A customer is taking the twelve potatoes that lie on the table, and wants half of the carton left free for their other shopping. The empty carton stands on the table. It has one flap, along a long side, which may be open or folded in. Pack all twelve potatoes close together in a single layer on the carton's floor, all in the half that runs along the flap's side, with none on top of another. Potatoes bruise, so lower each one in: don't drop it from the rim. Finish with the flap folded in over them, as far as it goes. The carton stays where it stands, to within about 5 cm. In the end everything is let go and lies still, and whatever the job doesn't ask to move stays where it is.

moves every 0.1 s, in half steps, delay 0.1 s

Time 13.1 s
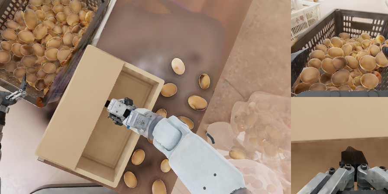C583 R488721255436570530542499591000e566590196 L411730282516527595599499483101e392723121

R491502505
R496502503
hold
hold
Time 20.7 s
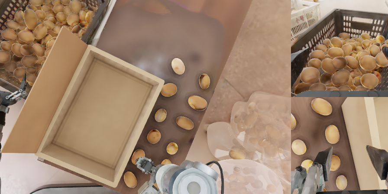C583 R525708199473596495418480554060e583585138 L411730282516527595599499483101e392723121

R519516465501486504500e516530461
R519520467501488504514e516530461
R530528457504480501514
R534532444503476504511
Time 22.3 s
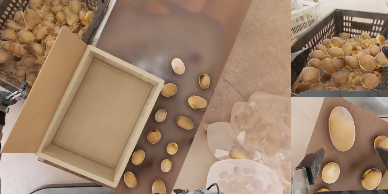C583 R547735167473595487404472496078e583586133 L411730282516527595599499483101e392723121

R499518492500492502500
R493518493500494502500e502496542
R495516495500494502500e497492549
R495514491498494500500
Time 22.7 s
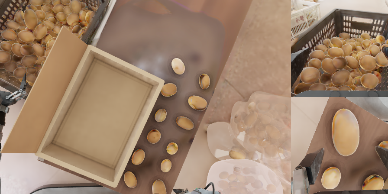C583 R546738166473595486405472491078e583585139 L411730282516527595599499483101e392723121

R495514495500494500500
R496514499502494502500
R496510499e500500524
R496504499e495494523
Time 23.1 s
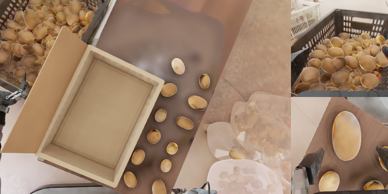C583 R546741165473595486405471488078e584586143 L411730282516527595599499483101e392723121

hold
hold
R496500503
R496500503
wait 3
R497516492
R498534486500496502500
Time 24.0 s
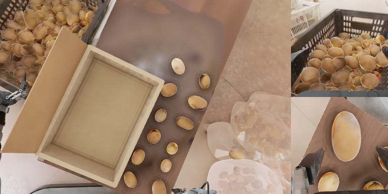C583 R546742165473595486405471487078e585587146 L411730282516527595599499483101e392723121

R495544482498496502496
R496544486
R495534491500500500493e519532519
R497524492500500500495e513522518
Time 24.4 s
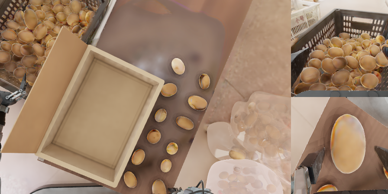C583 R544750163472595485406470486074e590594148 L411730282516527595599499483101e392723121

R499512494500500498466
R502506498500500498468
R500500500500500500477
R500500500500500500488
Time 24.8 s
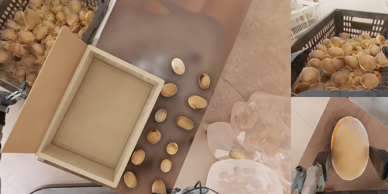C583 R544751162473595485405471486053e590595150 L411730282516527595599499483101e392723121

R500500500500500500488
R500500500500500500488
R500486500
R500472500
R500448500
R500430498
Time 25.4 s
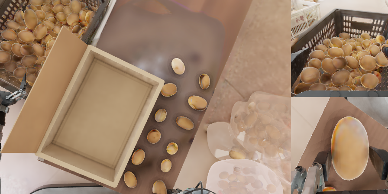C583 R544746163472595486406470486053e587590149 L411730282516527595599499483101e392723121

R502454498
R500484498
R497498496
hold
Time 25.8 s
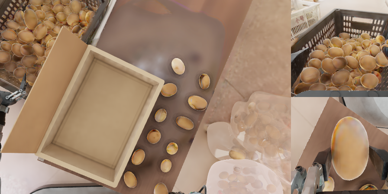C583 R544740163472595486405471486053e581582147 L411730282516527595599499483101e392723121

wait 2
R498478500498496500490
R494456503500494502490
R481434521503490504490
R470424529503486504490
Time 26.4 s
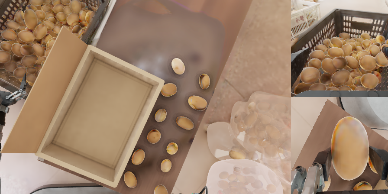C583 R542732163471594484406469483053e574576146 L411730282516527595599499483101e392723121

R449418548505484503490e420436504
R436418556505482503490e412436519
R430422557503478504490
R428424559502480502490
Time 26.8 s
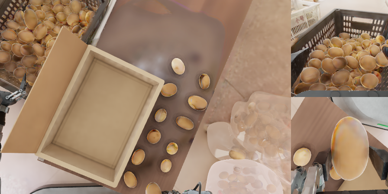C583 R530716172470594482410466473053e559564145 L411730282516527595599499483101e392723121

R425428566504480501490e408454520
R425430568504480501490e393452530
R438452558504482499490
R445468551504484499490
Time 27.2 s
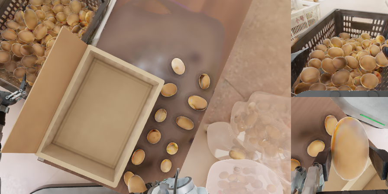C583 R515703185471594480414465463053e544557149 L411730282516527595599499483101e392723121

R446474544502486502490e442486533
R462482532502490500490e447488526
R463494536502490498490
R449502540500490500490
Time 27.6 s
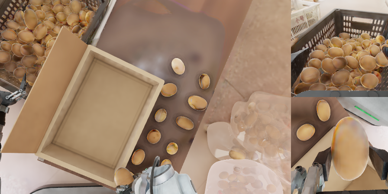C583 R506699191471594479417465457053e534555154 L411730282516527595599499483101e392723121

R440504547502488500490
R458502532502490500490
R460514532502490500490e499510551
R451524538500490500490e502518570
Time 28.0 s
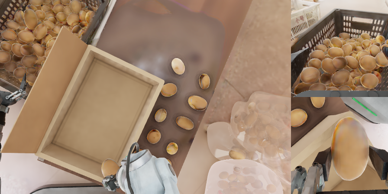C583 R497700198473594478419466451053e529556164 L411730282516527595599499483101e392723121

R439530539498488500490
R458522531500490500490
R460528528500490500490e501524561
R452536529500492498490e505532574
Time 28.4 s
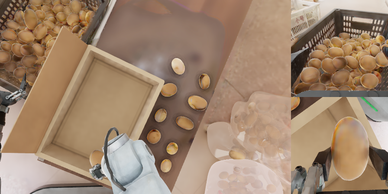C583 R488706205476594476423466446053e527560177 L411730282516527595599499483101e392723121

R440542529498490500490
R459530520498492500490
R459534520500492500490e501534559
R451540521500492498490e502544568
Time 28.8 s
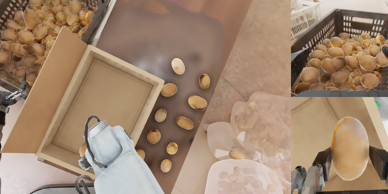C583 R480713209478594474425467443053e524566190 L411730282516527595599499483101e392723121

R436546516496492501490
R453532513498492500490
R457536512500492500490e502544554
R451544513500494500490e505558564
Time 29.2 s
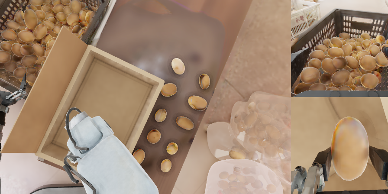C583 R471721212481594472428468439053e521574201 L411730282516527595599499483101e392723121

R438552505496494501490
R456538504498494500490
R467544509498494500490e508560551
R472558514500494498490e517578560
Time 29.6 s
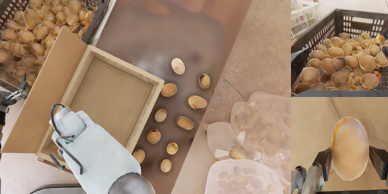C583 R463730213483594470430467437053e519584211 L411730282516527595599499483101e392723121

R465562507
R470546504498496500490
R483540509e513556532
R489536510e529558532
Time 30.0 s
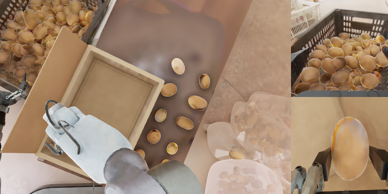C583 R459740214485594469431468435053e520595220 L411730282516527595599499483101e392723121

R489532506
R488524504
R493520507e516534514
R495514507e524532513
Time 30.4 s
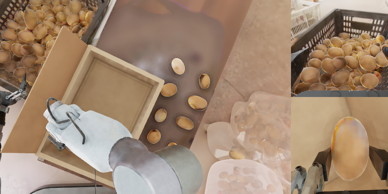C583 R458746215485594469431467435053e523603223 L411730282516527595599499483101e392723121

R492512503
R492512503
R495514505
R495514507e513526508
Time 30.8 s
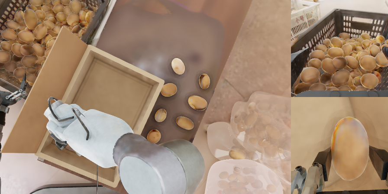C583 R457748215484593468431466435053e525608225 L411730282516527595599499483101e392723121

R497510507e517524508
R496504503498500502514
R496502503500500502509
R497502505500502502507
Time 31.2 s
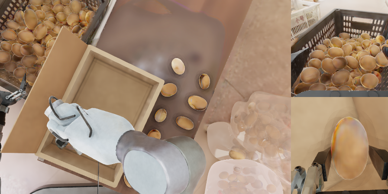C583 R457749215484593468432466435061e527610226 L411730282516527595599499483101e392723121

R496502503
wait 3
R499486504
R501470506
R505444507504498501500
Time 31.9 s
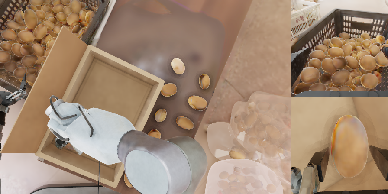C583 R457747216483593468431466436062e529608225 L411730282516527595599499483101e392723121

R507426507506496501500
R532410513515492504500
R556406520521490507500
R578414519521490507500
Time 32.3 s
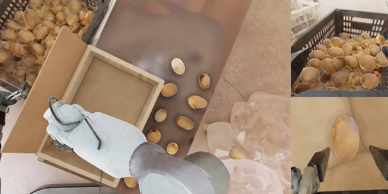C583 R463731220482595476435470430062e537597216 L411730282516527595599499483101e392723121

R587426515519490505500e578426414
R597434516517492504500e571428405
R604438521519492503500
R589450517514494502500
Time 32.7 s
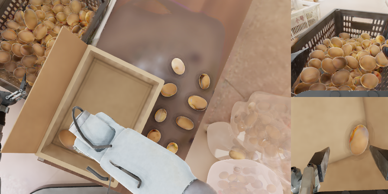C583 R481717224479597488441478422062e554585200 L411730282516527595599499483101e392723121

R570460510510496502500e539464423
R564464511510496502500e515456427
R550476511508498499500
R548478509506498499500
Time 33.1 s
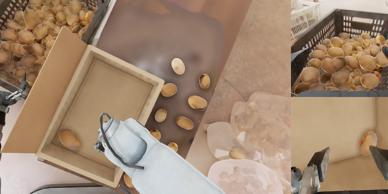C583 R493710227478597494444482419062e563579185 L411730282516527595599499483101e392723121

R558476512508494501500e510474444
R569472516510496502500e504466433
R552482510508500499500
R550486509506500499500
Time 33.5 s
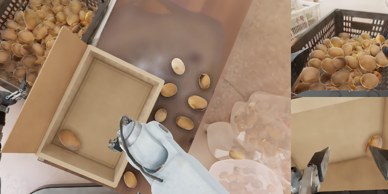C583 R504706229477597499447487417062e565575175 L411730282516527595599499483101e392723121

R560486511508496501500e494476456
R573484517510496502500e484470450
R558488512506498497500
R556496512504500499506
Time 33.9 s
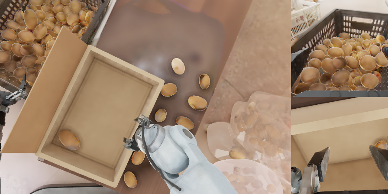C583 R515704231476597503449490414062e566572168 L411730282516527595599499483101e392723121

R565498515508498501506
R577500517508498501505e508498471
R550498511e494492485
R554506512506500499500
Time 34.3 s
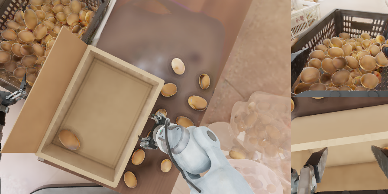C583 R526703234476597506452494413067e568573163 L411730282516527595599499483101e392723121

R563510515508498501500
R575514513506498501500
R552508510
R552514510504500499506e506506501
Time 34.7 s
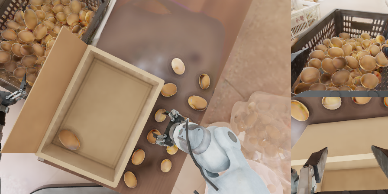C583 R538706236475596510454497411068e571575161 L411730282516527595599499483101e392723121

R561520513506498501506e511510504
R575528513504498501500
R552520508
R550522511502500500500
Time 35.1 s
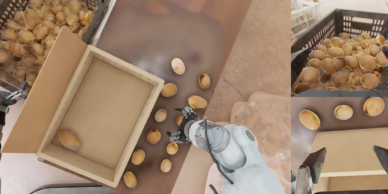C583 R549710239474596513455499410073e574577161 L411730282516527595599499483101e392723121

R556528512504498499500
R570536512504500499500
R548524509
R548526509502500500500
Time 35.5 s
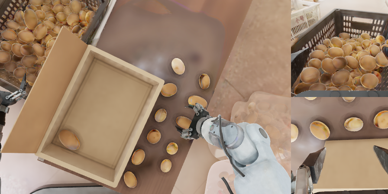C583 R559715241473595515456502410073e578582163 L411730282516527595599499483101e392723121

R556532512504496499500
R570540512504498499500e515526522
R548526507e507514517
R550528507502500500500
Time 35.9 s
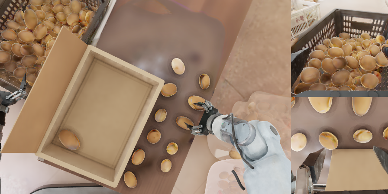C583 R569721243473595517458504409073e581587166 L411730282516527595599499483101e392723121

R556534512504498501500
R569542512504498499500
R548528509
R540532512504498499500
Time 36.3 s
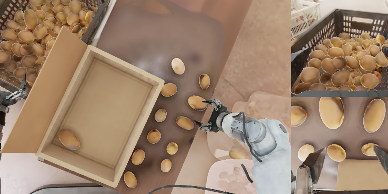C583 R579727245472594519460506409073e585593168 L411730282516527595599499483101e392723121

R537538517506496501500
R540544510e510532527
R532534511e504522526
R524524509502498498500
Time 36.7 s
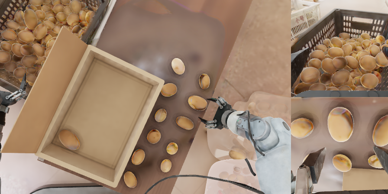C583 R585734248471593521461508408073e587598171 L411730282516527595599499483101e392723121

R511522508
R503520508
R501518506502500500500
R501516506
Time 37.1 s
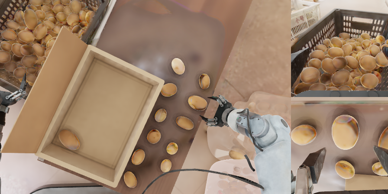C583 R586738249471593522462510408073e588601174 L411730282516527595599499483101e392723121

R501516504502498500500
R501516504
R503516504
R503512504
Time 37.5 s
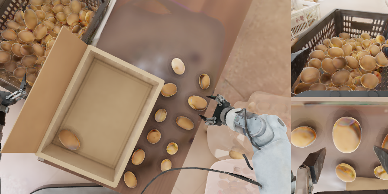C583 R586741250471593522463510408073e589603175 L411730282516527595599499483101e392723121

R502506502
R500500502
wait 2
R499518504502502502506
R499536506502504502506
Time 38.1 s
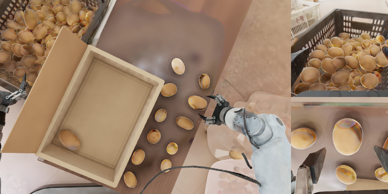C583 R586743251471593523462511408075e589605176 L411730282516527595599499483101e392723121

R495546505
R491544509500504500500
R491534509500502500492
R494526503498500500492
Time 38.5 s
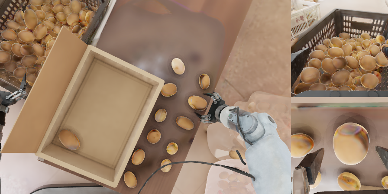C583 R585751252471593524460511409077e590609179 L411730282516527595599499483101e392723121

R498512502500500500464
R498504502500500500468
R498500500500500500478
R498500500500500500487
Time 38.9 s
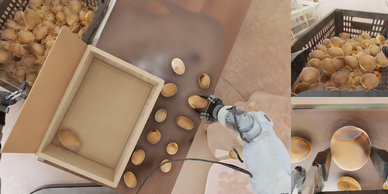C583 R585752253471593524460511409054e590611180 L411730282516527595599499483101e392723121

R498500500500500500487
R498500500500500500487
R498486500
R500472500
R502446502
R502430502e483448482
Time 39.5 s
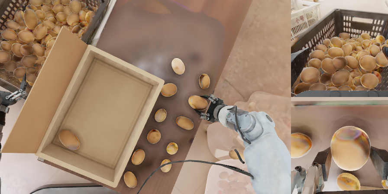C583 R584747252471593523460511409054e589608179 L411730282516527595599499483101e392723121

R501450504e485462492
R502482500
R501502494
hold
